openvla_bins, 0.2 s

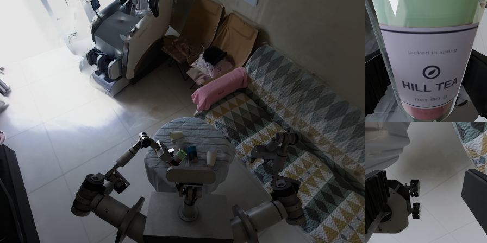R 467 242 1245, -3 55 83, 100 5 1, 72. L -49 259 1326, 61 58 55, 33 44 -83, 62. Camera 1333, 2 -56 -83

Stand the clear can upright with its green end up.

128 128 128 128 128 128 253 138 136 121 160 190 118 200
